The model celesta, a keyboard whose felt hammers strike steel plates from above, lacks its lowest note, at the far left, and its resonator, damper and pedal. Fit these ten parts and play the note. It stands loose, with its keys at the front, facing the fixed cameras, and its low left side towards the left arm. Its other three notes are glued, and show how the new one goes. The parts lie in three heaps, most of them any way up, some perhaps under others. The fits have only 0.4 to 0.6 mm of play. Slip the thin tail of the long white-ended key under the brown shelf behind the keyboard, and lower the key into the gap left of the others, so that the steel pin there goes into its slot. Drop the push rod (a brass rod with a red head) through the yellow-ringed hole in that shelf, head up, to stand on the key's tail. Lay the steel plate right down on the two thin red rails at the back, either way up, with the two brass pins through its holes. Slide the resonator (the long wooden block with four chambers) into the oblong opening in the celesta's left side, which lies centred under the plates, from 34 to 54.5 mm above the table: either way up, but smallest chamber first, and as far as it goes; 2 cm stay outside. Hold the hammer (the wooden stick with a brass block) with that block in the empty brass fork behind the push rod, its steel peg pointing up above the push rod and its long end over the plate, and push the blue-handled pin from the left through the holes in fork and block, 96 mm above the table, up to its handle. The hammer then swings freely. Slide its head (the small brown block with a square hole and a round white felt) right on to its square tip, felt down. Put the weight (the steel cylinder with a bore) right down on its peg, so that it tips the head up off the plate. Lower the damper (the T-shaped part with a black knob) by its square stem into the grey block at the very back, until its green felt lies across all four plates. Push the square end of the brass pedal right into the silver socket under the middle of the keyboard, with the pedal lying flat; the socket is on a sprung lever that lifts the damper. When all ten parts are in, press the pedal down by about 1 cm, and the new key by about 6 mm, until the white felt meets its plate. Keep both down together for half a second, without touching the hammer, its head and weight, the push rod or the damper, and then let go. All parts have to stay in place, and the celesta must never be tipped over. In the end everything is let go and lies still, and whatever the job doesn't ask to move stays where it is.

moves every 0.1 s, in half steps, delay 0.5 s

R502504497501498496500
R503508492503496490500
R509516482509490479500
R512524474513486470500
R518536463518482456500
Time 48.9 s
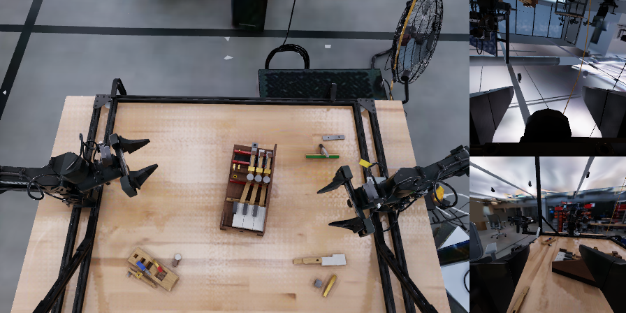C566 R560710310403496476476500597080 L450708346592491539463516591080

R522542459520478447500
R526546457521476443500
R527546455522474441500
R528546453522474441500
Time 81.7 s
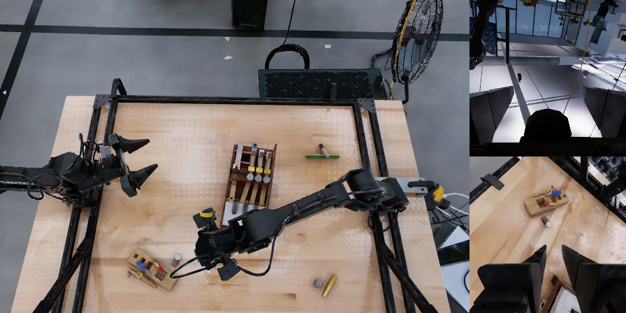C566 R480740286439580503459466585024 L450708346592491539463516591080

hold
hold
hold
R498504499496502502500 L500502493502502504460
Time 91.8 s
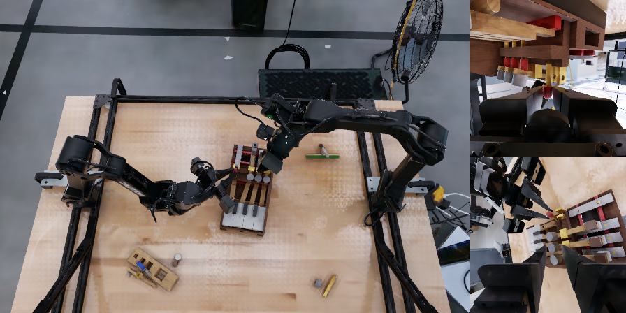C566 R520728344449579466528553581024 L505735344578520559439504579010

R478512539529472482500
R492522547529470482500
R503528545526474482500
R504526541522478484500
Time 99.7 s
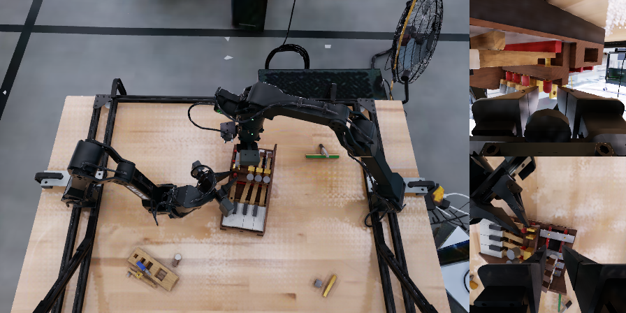C566 R510732360486598490494509599023 L505741343579520558440503580018

hold
hold
R500498490500502503500 L496498499500500500510
R500492480501502506500 L492496494498500499510
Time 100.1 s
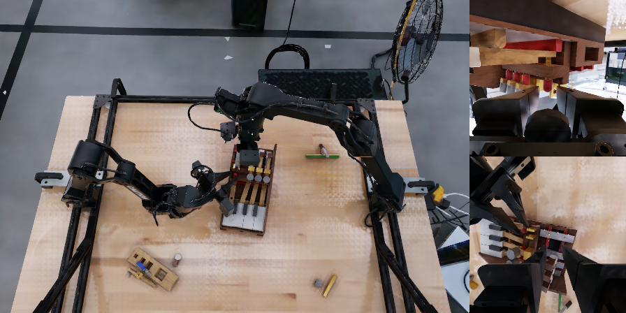C566 R510732360486598490494509599023 L505740343579519559439503580018

R500482457500502513500 L482494487500502500507
R499474439502504517500 L473494482
R488474413502504524500 L452492461502514511500
R478480400501506528500 L436492446501526521500
R455504398501506531500 L422498431502540534500
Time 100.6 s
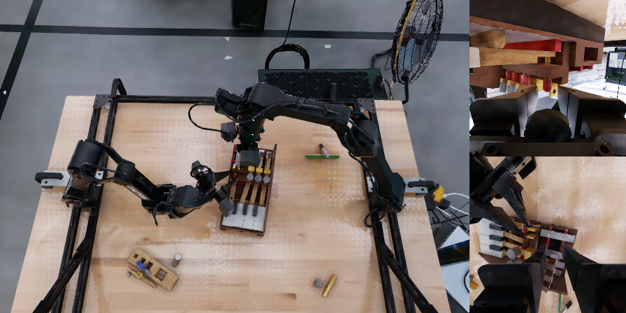C566 R510732358484598491494509599023 L504740343579519559440503580027

R437520402503506532500 L417502421503548540500
R427532404504508531500 L417502421504548541500
R424534405503508532500 L422500428504546538500
R423536403503506532500 L424500432503544535500
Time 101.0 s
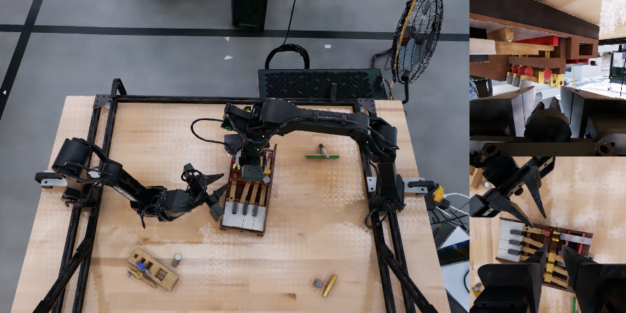C566 R508727342469595492495507600023 L495738336582524552447498585028

R424536405501506531500 L422502431503546535500
R424536405501506531500 L415500423503550540500
R424536402501506531500 L412498418503552542500
R424536405503508532500 L404498414504554544500
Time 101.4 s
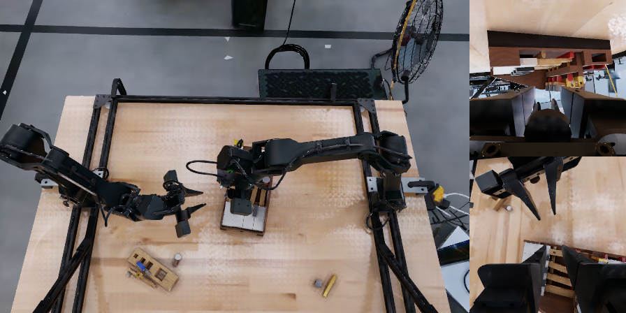C566 R494733322448586497499503600023 L479738321585547525479487597028

R425532407503508532500 L401498412503556545500
R433528419502506527500 L400498414503556545500
R442526428502504524500 L400498414503556545500
R454518445500504520500 L427514431503544535500
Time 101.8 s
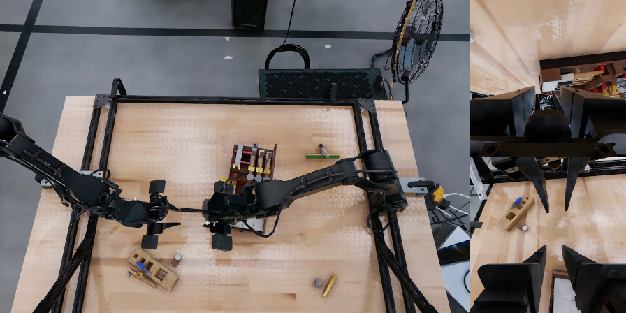C566 R479741303431572501502501600023 L462739305572569498516485597028

R465518453501504516500 L450528447502532524500
R476508469500502510500 L482542471502514511500
R483508482501502506500 L498548483501504506500
R490502493 L505538494
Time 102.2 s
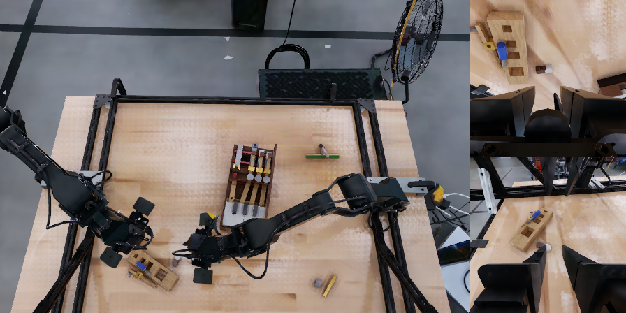C566 R466748286418557505506499600023 L442738288543588477555495583028

R497500498 L504524495
L503512500
L502504501
hold
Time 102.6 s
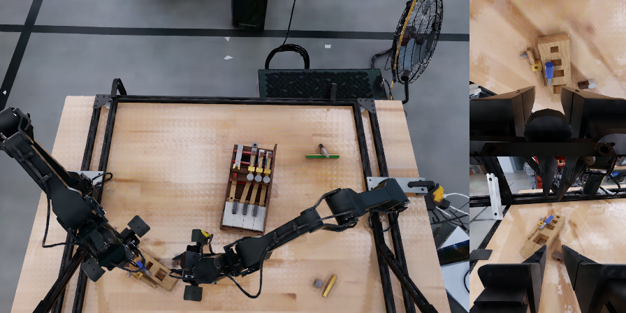C566 R460751279414551506507500600023 L436745281529592473567501575028

hold
L500504500
L501508498
L504518498500498497500
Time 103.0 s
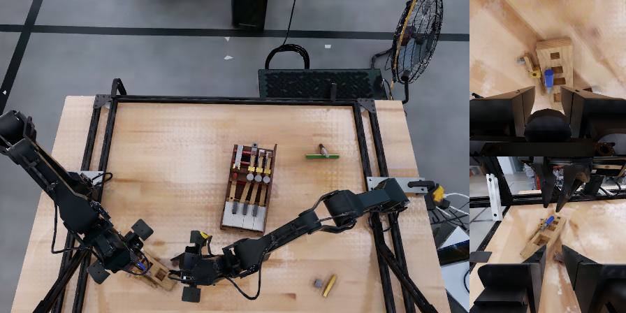C566 R460751279414550507508499600023 L436749280529592474566501575028

L506524495
L506524495
L505520496
L502516497
L501512498
L502508501
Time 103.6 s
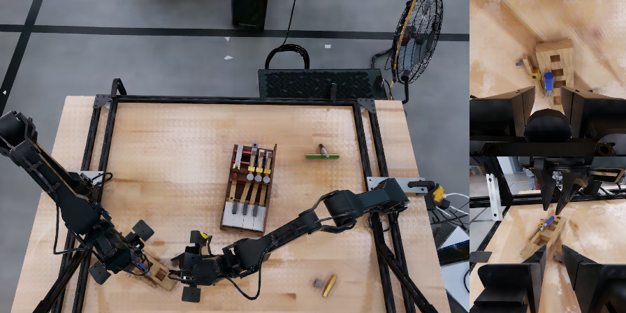C566 R460751279414550507508499600023 L437752280530592473566500575028

L503504500
hold
hold
hold
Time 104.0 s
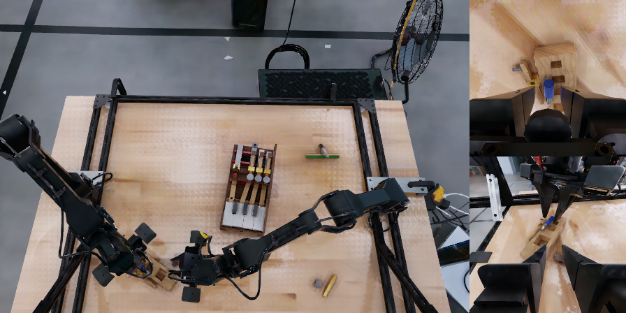C566 R460751279414550507508499600023 L437755279530592473566500575028

hold
hold
hold
L500500500500500500473
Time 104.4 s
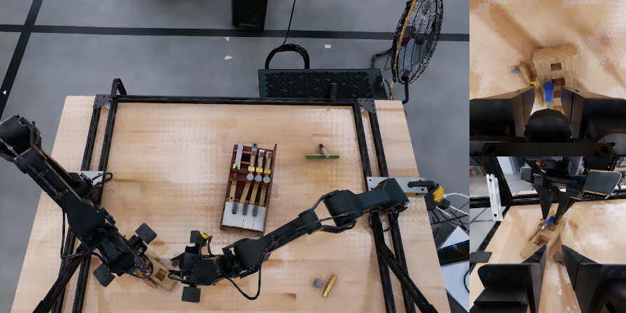C566 R460751279414550507508499600023 L438756279530592474566500575028

L500500500500500500473
L500500500500500500484
L500500500500500500490
L500500500500500500490
L500500500500500500490
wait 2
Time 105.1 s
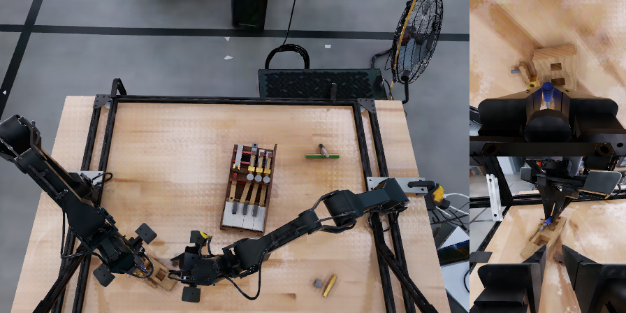C566 R460751279414550507508499600023 L438756279530592474566500575011

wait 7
L500494500
L500488500
L500474503
L501464506
L515474539
L528490572502500501490
L538510602
L541520614503502502490
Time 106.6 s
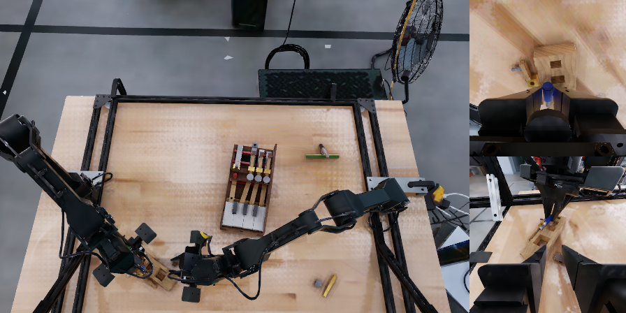C566 R460751279414550507508499600023 L438753280530592474566500575011

L534534591
L522540560
L508538526
L502532507
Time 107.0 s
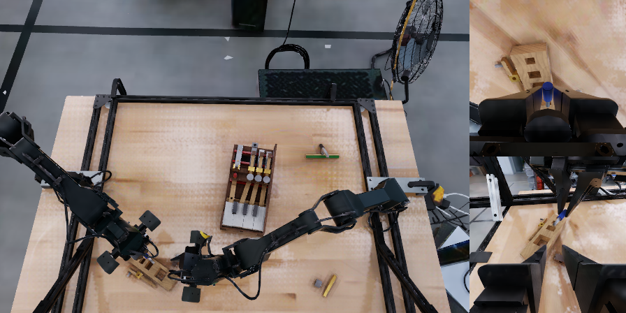C566 R460751279414550507508499600023 L443751292529592474565500576011

L500520497
L500512500
L499508502
L500506500
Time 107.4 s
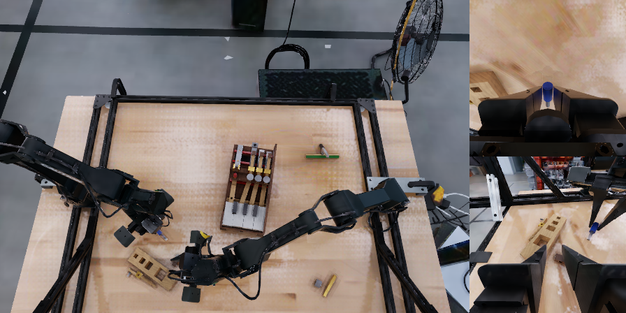C566 R460751279414550507508499600023 L447757306529592475566500575011

hold
hold
hold
hold
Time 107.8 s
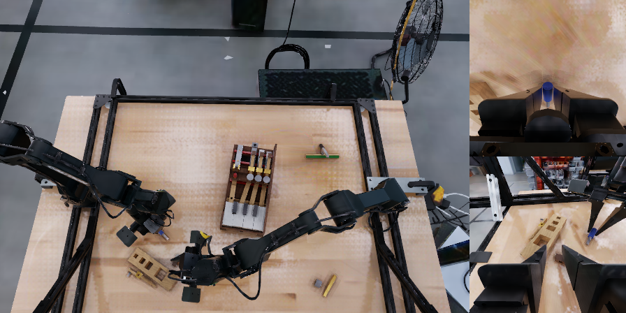C566 R460751279414550507508499600023 L447761306528592474566500575011

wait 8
L500500500500500500514
L499500502500500500514
L500500500500500500512
hold
hold
hold
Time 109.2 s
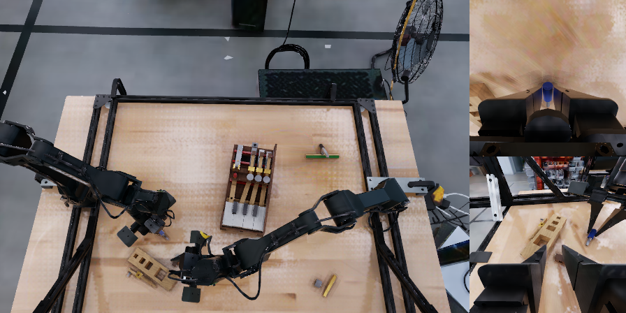C566 R460751279414550507508499600023 L448761305529592474566500575012

hold
hold
hold
hold
